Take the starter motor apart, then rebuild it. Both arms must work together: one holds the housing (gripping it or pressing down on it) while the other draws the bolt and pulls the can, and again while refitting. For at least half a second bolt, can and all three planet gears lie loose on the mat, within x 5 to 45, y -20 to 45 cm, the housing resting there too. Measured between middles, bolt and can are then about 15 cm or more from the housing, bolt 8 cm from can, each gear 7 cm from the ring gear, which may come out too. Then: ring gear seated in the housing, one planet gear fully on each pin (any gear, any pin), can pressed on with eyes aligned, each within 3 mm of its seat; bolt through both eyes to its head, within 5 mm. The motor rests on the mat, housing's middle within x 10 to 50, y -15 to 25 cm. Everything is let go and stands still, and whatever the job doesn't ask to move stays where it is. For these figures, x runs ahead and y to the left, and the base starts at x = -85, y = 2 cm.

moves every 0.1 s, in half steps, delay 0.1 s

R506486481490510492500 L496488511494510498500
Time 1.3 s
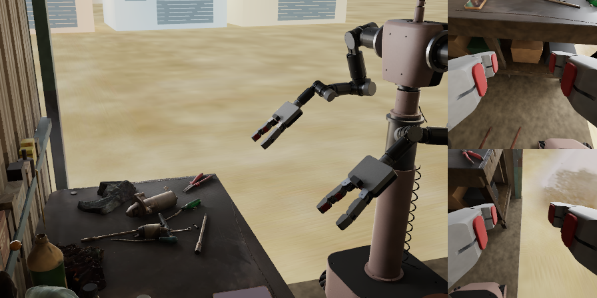C520 R545694819428565476469501595105e674635866 L594694617429565474467501594105e725632659 E500536

R508462452479518487500 L493478521491518497500
R514438427465532480500e470502426 L488462536485530493500
R521424408455542472500e459492395 L487452546478540490500
R518416398453542471500 L481444549477542492500
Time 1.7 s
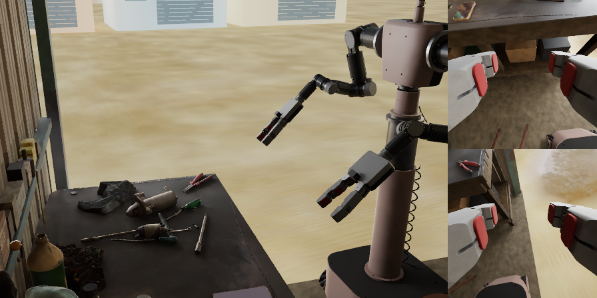C520 R550688811434572478491521597105e671634854 L592688624428566482485511598105e725631652 E500536

R519416399451544471500 L483446549477542492500
R519418399453542471500 L482444547477540492500
R521420401453542471500e453456421 L482446547477540492500
R521424400453544471500e457456439 L481446549479542493500
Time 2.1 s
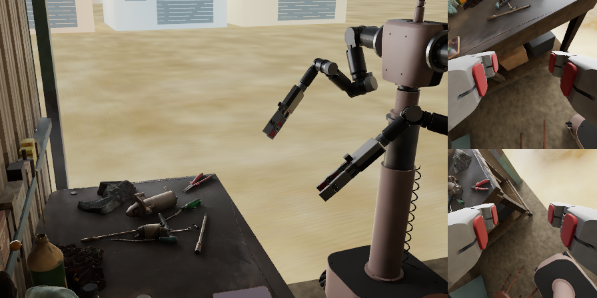C520 R555674792444578473532550580105e663627829 L588677636428569494518528594106e721624639 E500536

R507454443475522487500e476478473 L488468523489524496500e473468468
R497478478494502500500e485500507 L494488498e490492492
R494490494e485508520 L501500496e497500501
R507466456479518488500 L492478523489518496500
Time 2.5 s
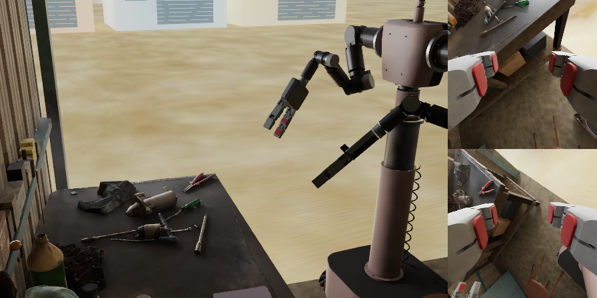C520 R558668782448580470549557566105e657623824 L586671641429570500533533588106e716619632 E500536

R509468456479518488500e485484482 L491478520489518496500e473474480
R497480478492502499500e480502514 L493488502e492490493
R505472460483522488500 L494480519491518495500
R508470458483522488500e484480478 L493478521491518497500e474472485
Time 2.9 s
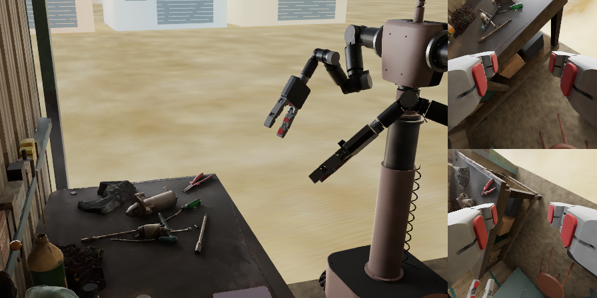C520 R560664777451581467562559552105e654622824 L586668645431572503543538582106e713615630 E500536

R501480477494502498500e479500512 L493486502e493492496
R493492496e480506521 Le497500501
R507470456481522487500 L493480521489518494500
R509470456481522487500e488480479 L492480518489518494500e472470488
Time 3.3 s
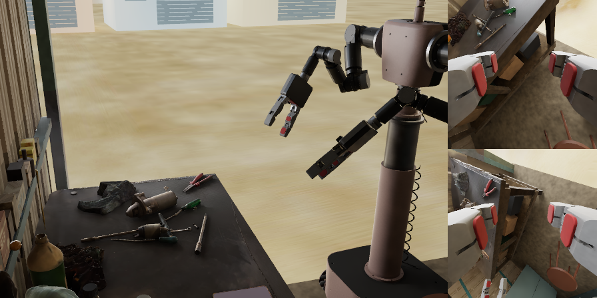C520 R561662772453582467570558542105e651620823 L585666648433574506550540577106e710612628 E500536

R500480477494502500500e480500510 L490484503e493492496
R495490496e481506519 Le503502499
R509476456486524487500 L493482521490520499500
R509476456486524487500e485474476 L493482521490520499500e480476491
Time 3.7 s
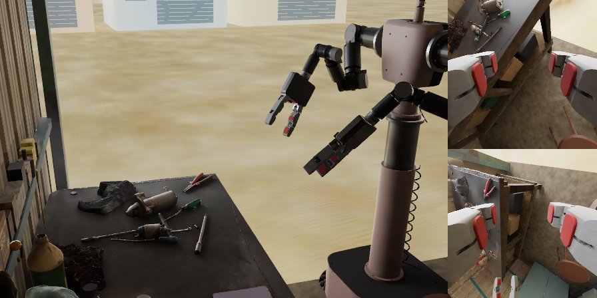C520 R563660767454582466577556530105e648619822 L584664651434575508557542570106e706608627 E500536

R501482477e476496509 L495490502e492492497
R495490496e479502518 L499498496e498498499
R509474456486522487500 L491480520491518497500
R509474456486522487500e487472476 L490480522491518497500e473472497
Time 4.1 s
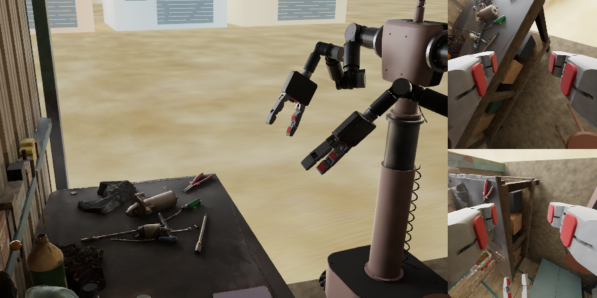C520 R564658763456583466584552519105e645616820 L583661653436576510563545563106e704605626 E500536

R501482477494502498500e478494507 L493488502e492492499
R495492496e479502518 Le500500500
R509480456486524487500 L493484521491520501500
R509480456486524487500e490476480 L493482521491520501500e489484496
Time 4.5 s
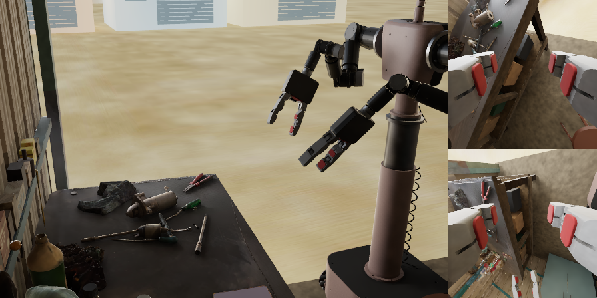C520 R566656758458584466588546507105e642613819 L582660656437577512568547556106e700601625 E500536

R504482476e480494508 L495490502e498496499
R508480458486522487500 L491482520490518503500
R509480456486522487500e491476484 L493484521490518503500e489482496
R503484478e480492508 L496492505e496494499
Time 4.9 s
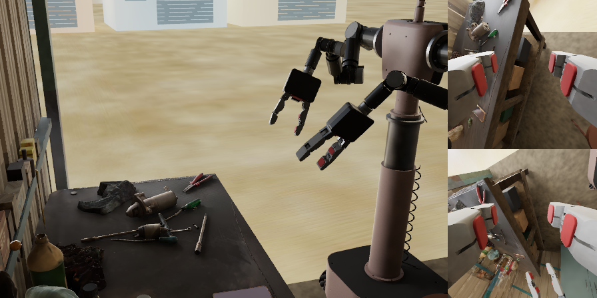C520 R568654751461585465592537489105e641608815 L580657660438577515574551545106e698598625 E500536

R496490494e480500514 Le500500500
R510482457486524487500 L491484520491520501500
R510482457486524487500e493476485 L491484520491520501500e485482501
R503486478e480492510 L494490504e496496501
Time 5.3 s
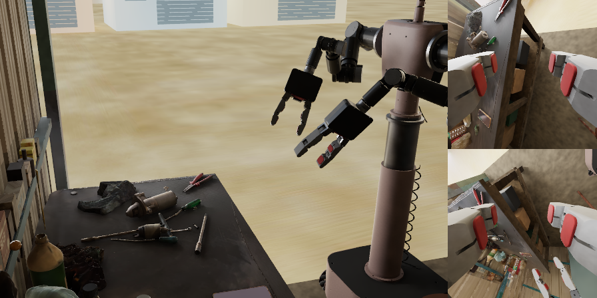C520 R569653748463586465592531478105e639606814 L580656662439577517577552537106e696596625 E500536

R495490496e480498516 Le503500499
R510480457484522486500 L493484521490520503500
R509482456484522486496e494476485 L493484521490520503500e487482502
R505486480e481490506 L494492504e496494501
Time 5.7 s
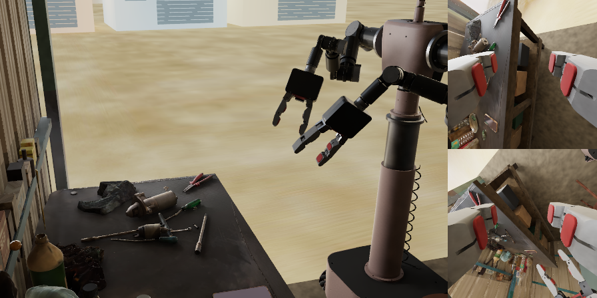C520 R571651741465586462591522466102e636603814 L579653665439577520579555527106e694593625 E500536

R509482461487522487500 L490486522491518501500
R509484461487522487500e493476489 L492486523491518501500e484482505
R505486480e480490508 L494490504e497496501
R507482462487520487505 L490488522492520504500
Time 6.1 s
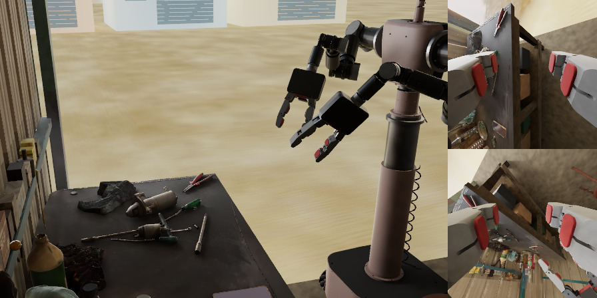C520 R573650736467586461588513455099e634600813 L577651669440577522580557518106e692590626 E500536

R510482459486520487500e495478490 L492488523492520504500e485482506
R508484469491510495500 L488482528489524502500
R503486472490516492500 L484476545482540504500
R507486475493508496500e483486507 L479468554482542504495
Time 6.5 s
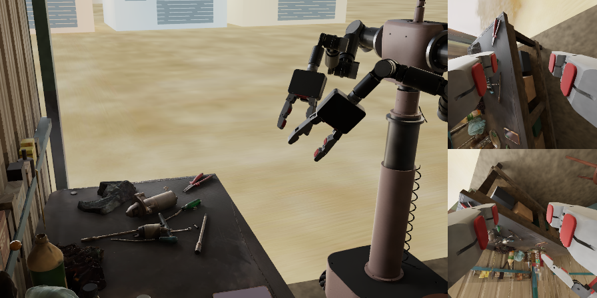C520 R575649730469586459582502443101e632597812 L576649675444578527581559497106e688585628 E500536

R501490490e471488517 L480472552482542504495
R494492498 L481470550482542504500
R498490495 L482472551482540504500e456466565
R500490494 L487478538488528504500e469484555
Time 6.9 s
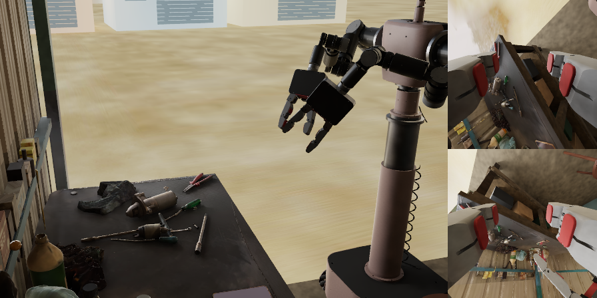C520 R575648729469586459580500441101e630596814 L572644686451581532572558462101e679576637 E500536

R500492494e472488520 L492484529495516502500
R499496496e472488520 L495492513497508501500
R495496503 L499496502
R503498497
